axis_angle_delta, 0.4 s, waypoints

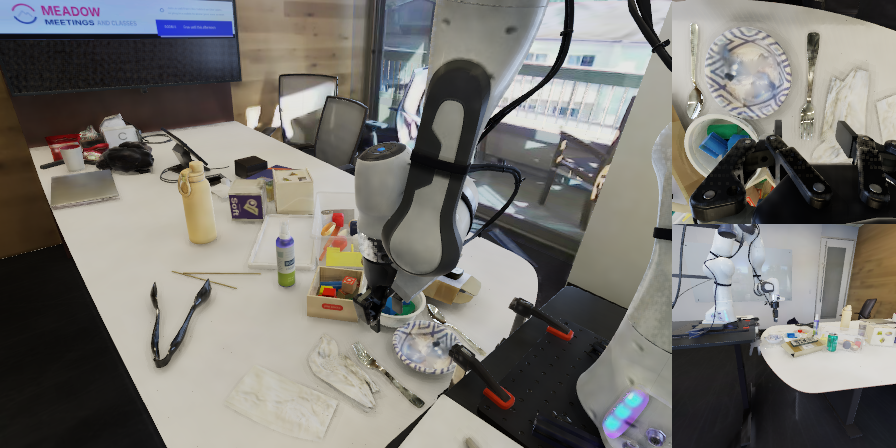R 375 89 149, 0 -15 -99, -2 99 -15, 60. Camera 12 542 648, 67 -58 -46, -65 -76 2

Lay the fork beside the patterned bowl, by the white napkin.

position: 0.0 0.0 -0.2; rotation: -0.16 0.16 -0.97 0.2; gripper: 6.0
